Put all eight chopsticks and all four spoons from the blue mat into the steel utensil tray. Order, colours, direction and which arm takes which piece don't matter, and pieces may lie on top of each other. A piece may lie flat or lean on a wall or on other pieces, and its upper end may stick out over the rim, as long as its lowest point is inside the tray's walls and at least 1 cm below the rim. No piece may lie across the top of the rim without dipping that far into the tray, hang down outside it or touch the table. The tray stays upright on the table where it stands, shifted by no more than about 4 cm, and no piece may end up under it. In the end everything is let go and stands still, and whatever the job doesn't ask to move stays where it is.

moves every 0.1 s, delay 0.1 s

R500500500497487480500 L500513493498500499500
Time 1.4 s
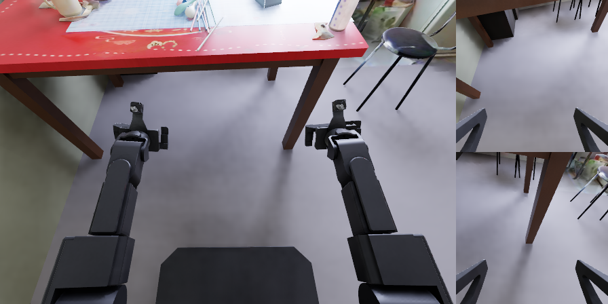C560 R575630348511554583599483497099e583605231 L435631348490555583599516502099e430606230

R500500500495475460500 L501528486495499499500
R505498500494471456500 L500540479493499498500
R505496502495473458500 L502547475491499498500
R500495503498481471500 L501536481492499498500
R497496502497481474500 L503534483494499498500
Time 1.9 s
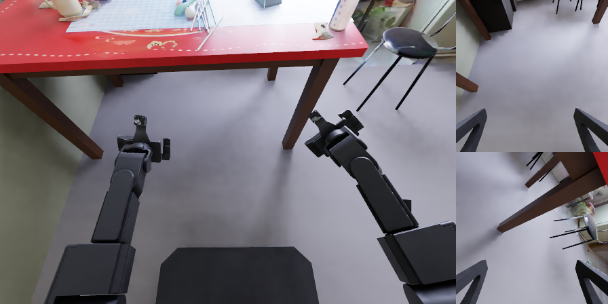C560 R576631348512554583561430537099e600597236 L435643341490561579599515501099e431606226

R498497500496477466500 L502535482494499498500
R502494502498480470500 L503539478492499497500
R501493502498481472500 L502540475492499497500
R497497501496478468500 L503538476493499498500
R498496501496479470500 L503537476493499498500
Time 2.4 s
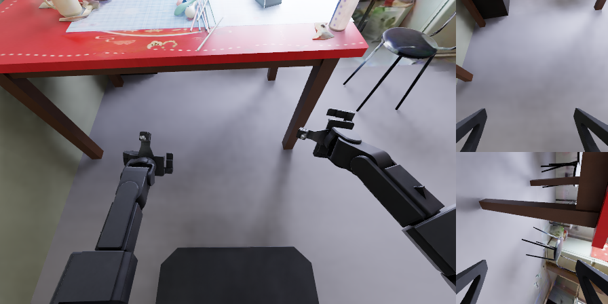C560 R575631347513554583497417555099e611586245 L435656334491565575599513500099e431607223

R500494502497479471500 L503538472492499498500
R499496500496478469500 L503537470492499497500
R499497499496479470500 L503537469492499497500
R494490495496484482500 L502536467492499498500
R489484490494489493500 L502534466492499498500
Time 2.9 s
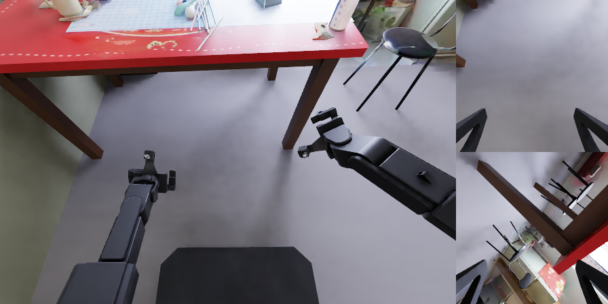C560 R576629348512555583442436551099e618575256 L435670323492572569599511499099e432607218

R486480487493491497500 L503534464492499497500
R485477488493491497500 L503532463492498497500
R485476487493490497500 L502530461492498498500
R485476487494490497500 L502529461493498498500
R491484491497493499500 L501521472494499498500
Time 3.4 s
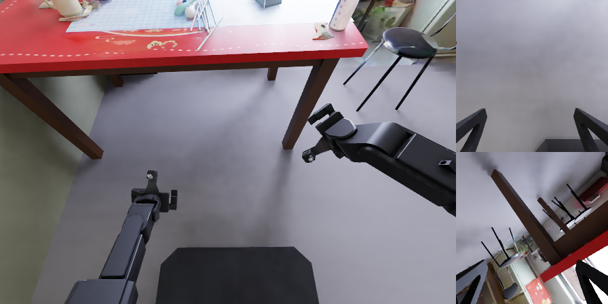C560 R570621341505566575431448551099e622568260 L436682309494578563600509499099e432606211

R489485491496493499500 L500519471494499498500
R491485485492492496500 L500518468494498498500
R487476487493490497500 L499522458492498498500
R486475487493490497500 L499522455492499498500
R487477485493490496500 L499520457493499499500
